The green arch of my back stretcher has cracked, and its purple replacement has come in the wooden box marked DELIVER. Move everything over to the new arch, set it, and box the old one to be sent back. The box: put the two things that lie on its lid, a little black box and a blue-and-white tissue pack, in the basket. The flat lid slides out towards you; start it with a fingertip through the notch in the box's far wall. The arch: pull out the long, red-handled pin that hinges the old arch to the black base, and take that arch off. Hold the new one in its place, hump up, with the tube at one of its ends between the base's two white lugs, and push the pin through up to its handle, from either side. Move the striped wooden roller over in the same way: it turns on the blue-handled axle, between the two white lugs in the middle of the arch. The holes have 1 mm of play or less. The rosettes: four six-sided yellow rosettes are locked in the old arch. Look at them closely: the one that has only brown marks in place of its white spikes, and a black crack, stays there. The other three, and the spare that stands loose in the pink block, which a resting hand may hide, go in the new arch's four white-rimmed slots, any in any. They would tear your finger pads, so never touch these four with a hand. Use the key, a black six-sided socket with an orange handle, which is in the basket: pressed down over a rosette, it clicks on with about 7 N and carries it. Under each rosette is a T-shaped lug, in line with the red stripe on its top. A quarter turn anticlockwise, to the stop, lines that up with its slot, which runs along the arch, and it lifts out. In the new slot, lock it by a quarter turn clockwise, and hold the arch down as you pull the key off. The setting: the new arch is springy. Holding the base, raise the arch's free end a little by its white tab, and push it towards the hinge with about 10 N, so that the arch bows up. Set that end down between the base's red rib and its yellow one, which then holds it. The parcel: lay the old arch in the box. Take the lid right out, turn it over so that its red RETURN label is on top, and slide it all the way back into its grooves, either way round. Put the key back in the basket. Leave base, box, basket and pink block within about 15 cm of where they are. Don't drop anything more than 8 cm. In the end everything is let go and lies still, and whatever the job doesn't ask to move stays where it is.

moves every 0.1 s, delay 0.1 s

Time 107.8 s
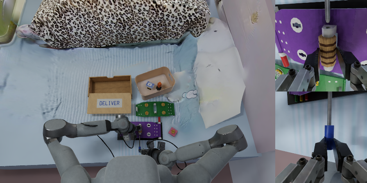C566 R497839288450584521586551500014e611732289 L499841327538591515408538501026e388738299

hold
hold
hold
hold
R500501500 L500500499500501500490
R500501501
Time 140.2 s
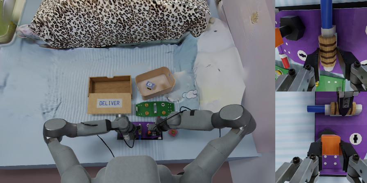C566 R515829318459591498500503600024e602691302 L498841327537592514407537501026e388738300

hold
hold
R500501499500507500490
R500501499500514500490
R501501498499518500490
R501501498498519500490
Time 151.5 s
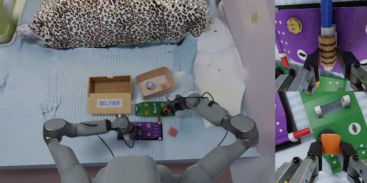C566 R545832358457590507526505596024e613708293 L498841327537592514407538501026e388738300

R503501502503482499490
R504501502503482500490
R503500502502486500490
R503501502501491499490
R502501501501493499490e498505502
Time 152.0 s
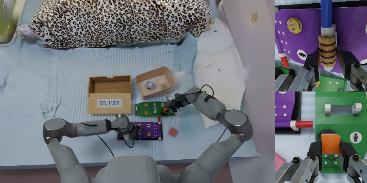C566 R545832359456590498497501600024e608707298 L498841327537592514407538501026e388738300

R502501501501492500490e498506502
R501500501501496500490
hold
R502496501
R502493501
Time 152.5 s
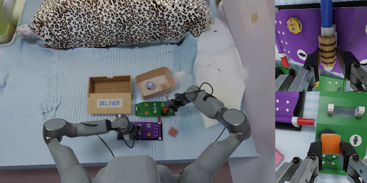C566 R545832359457590495490500600024e607708299 L498841327537592514407538501026e388738300

R502490501
R501489501
R501492501
R501496501
hold
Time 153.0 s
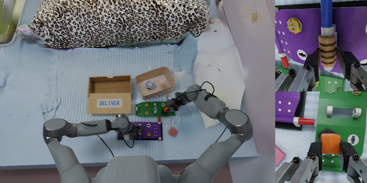C566 R546829359457590496491500600024e609706297 L498841327537592514407538501026e388738300

hold
R497480498
R495461495
R483467489501501500490
R473484481501502500490
R470494474499501501490e508502491
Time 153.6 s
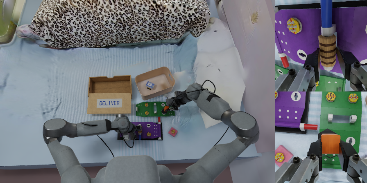C566 R541819355459591497493500600024e612702293 L498841327537592514407538501026e388738300

R471495475499502501490e508504491
R470496476500503500490
R468496472
R480496483
R481496485500501501490
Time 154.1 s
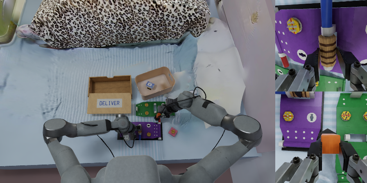C566 R529818343459591497496502600024e614702291 L498841327537592514407538501026e388738300

R477497483501503500490
R472496477500502501490
R480497481
R487505489
R491511494500501500490
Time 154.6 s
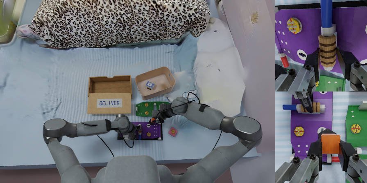C566 R520818336458591499500501600024e614703291 L498841327537592514407538501026e388738300

R492513494
R493510495
R494508496
R494506497
R495506498
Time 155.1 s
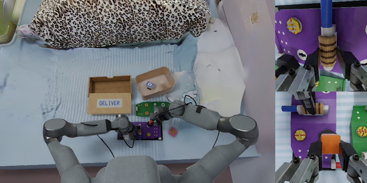C566 R517823334459591499500501600024e612705293 L498841327537592514407538501026e388738300

R496504499
R497504500
R497506501
R498504501
hold
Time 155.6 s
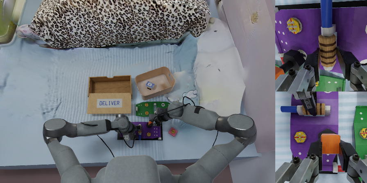C566 R516826333459591499500502600024e611707294 L498841327537592514407538501026e388738300

hold
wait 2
R499501501
R498502501500500499490
R498503501
R499503501
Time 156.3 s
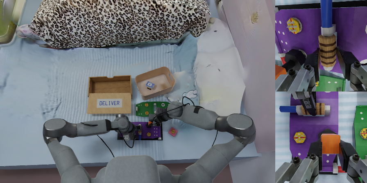C566 R516826334459591499500501600024e611707295 L498841327537592514407538501026e388738300

R501503501
R500503500
R499503500
R499504500499500500490e495497505
R500505500e495497506
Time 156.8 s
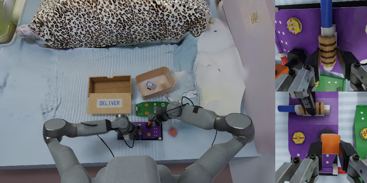C566 R515828334459591498500502600024e610707296 L498841327537592514407538501026e388738300

R501505501
R501502501
hold
hold
hold
R500501499500507499490
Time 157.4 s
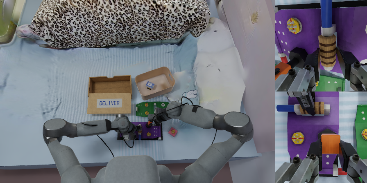C566 R515829334459591498500502600024e609707297 L498841327537592514407537501026e388738300

R500501499499514499490
R500500498499517500490
R501500498498519500490
R501500498498519500490
R500500498498519500490e504502495
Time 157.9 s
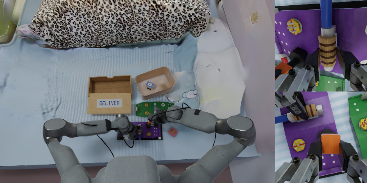C566 R515829334461592508532505595024e612710293 L498841327537592514407537501026e388738300

R500500498498519500490e502500498
R500500498498518499490
R500500498498519499490
R500500498498519500490
R500500498498518500490e499501501
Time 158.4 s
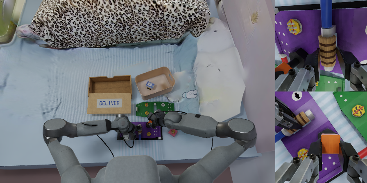C566 R515829334466592518563508577024e614712291 L498841327537592514407537501026e388738300

R500500498498518500490e497499504
R500500498498518500490
R500501498498519500490
R500501498498519500490
R500500498498518500490
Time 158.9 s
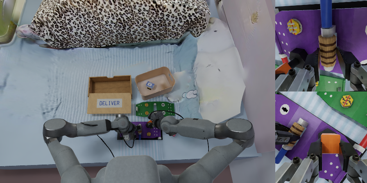C566 R515829334474593526587511549024e612715293 L498841327537592514407538501026e388738300

R500501498498518499490
R499501499498519499490
R499501499498519500490
R500501498498519500490
R500501498498518500490
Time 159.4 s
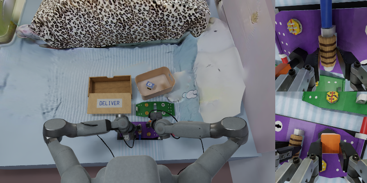C566 R515829334484594530598512515024e609720296 L498841327537592514407537501026e388738300

R500501499498518500490
R500501499498516500490e493516503
R500501499498514500490e494516502
R500501499499508500490
hold
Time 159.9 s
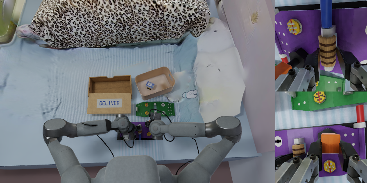C566 R515829334492595530599512490024e606725298 L498841327537592514407538501026e388738300

hold
hold
R500500500500497500490
R500500500500495500490
R501497500500497500490
R501493500
